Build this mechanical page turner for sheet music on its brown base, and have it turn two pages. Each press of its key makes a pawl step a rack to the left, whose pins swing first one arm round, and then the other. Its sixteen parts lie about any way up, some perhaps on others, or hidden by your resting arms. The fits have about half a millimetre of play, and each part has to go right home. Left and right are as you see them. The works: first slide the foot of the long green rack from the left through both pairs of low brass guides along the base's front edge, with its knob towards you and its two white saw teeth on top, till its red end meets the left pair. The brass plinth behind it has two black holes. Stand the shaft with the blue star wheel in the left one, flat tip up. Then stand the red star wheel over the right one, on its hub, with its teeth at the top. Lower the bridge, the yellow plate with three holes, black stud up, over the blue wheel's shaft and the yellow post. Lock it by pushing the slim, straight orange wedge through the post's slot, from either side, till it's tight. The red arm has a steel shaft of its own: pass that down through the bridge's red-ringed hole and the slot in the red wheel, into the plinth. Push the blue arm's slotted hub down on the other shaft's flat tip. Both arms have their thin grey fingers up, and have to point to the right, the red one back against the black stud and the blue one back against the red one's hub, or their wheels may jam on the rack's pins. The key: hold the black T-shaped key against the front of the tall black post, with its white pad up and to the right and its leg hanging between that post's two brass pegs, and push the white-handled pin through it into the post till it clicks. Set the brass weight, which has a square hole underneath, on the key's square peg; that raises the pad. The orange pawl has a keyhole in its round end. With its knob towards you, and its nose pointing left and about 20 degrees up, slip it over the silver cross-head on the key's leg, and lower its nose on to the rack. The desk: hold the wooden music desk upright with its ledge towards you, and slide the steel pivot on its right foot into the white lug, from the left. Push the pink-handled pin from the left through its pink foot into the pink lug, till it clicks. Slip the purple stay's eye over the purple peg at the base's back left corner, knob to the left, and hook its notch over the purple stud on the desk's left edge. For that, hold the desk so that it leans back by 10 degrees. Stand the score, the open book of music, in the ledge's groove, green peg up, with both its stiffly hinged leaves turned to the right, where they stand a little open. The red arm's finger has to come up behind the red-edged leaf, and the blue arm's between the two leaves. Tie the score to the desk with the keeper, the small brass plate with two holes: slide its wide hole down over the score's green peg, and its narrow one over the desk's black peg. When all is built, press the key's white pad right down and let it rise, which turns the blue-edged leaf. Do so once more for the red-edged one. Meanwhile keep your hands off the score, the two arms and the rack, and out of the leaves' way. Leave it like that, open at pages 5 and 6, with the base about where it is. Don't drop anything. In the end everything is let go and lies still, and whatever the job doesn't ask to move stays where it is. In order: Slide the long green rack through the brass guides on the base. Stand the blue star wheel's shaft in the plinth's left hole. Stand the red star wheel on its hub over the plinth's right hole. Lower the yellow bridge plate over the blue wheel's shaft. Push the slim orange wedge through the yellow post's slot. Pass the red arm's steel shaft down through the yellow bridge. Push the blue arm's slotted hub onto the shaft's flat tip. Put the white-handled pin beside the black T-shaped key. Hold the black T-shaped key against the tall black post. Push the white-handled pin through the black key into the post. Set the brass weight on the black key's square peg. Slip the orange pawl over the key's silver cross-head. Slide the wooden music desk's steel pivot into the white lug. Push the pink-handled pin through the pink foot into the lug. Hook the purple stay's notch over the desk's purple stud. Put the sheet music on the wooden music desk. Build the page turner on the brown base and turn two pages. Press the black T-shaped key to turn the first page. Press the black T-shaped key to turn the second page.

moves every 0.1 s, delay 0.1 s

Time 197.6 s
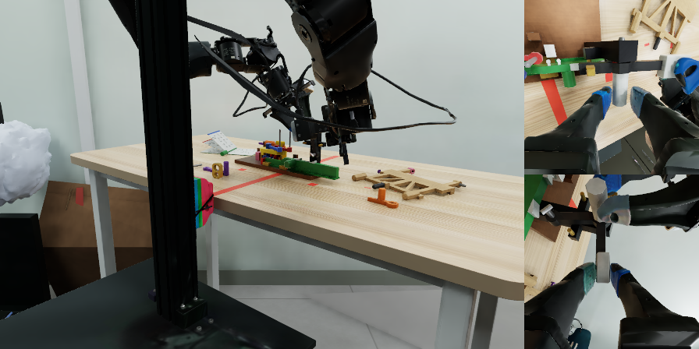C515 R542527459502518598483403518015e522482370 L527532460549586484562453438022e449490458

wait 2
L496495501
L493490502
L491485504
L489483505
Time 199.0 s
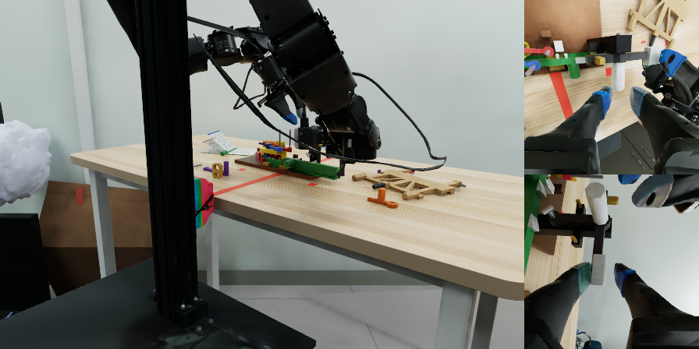C515 R542530459496503600496400503024e515489380 L524526462549585484562452438022e446490460

R503500500
R502501500
R505500495 L496501501503507503516
R507500490 L492502502506513505516
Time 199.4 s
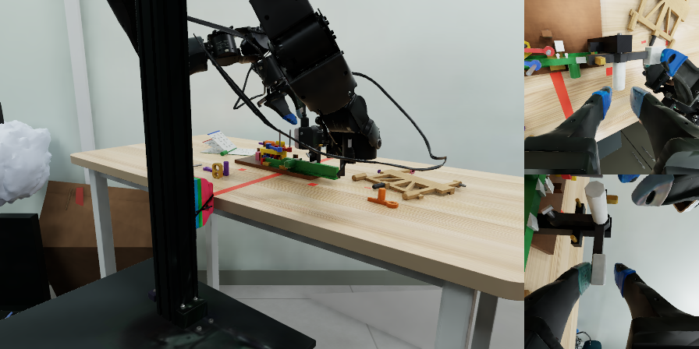C515 R542530459496503600496400503024e515490379 L523526461547586482561454436028e446489462

R509500484 L491501505509516506509
R511501480 L488503506509517506500e500486521
R508501486 L484504507508517506500e496486522
R505501494 L481505509509517506500
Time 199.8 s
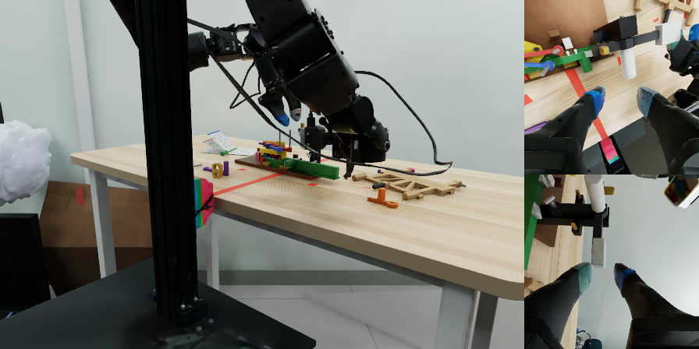C515 R545529453497502600497400502024e514490378 L517527463536592483547467418037e445486467

R500501498 L478505507508517506500
L477506507508517506500
R500501498 L475506509508517506500e489488517
Re494503503 L473507509508517506500e488487518
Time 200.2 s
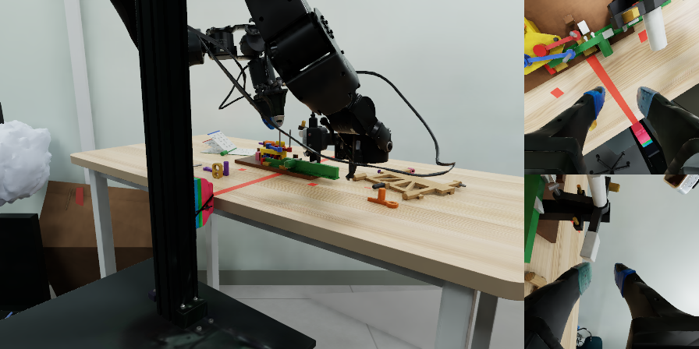C515 R545529453497502600497400502024e514490378 L508530466524596485531478408037e442483472

Re493504503 L471507511509517506500
R501499502 L471508509508517505500
R498501502 L469508509507517506500
L467509510507517506500e483490511
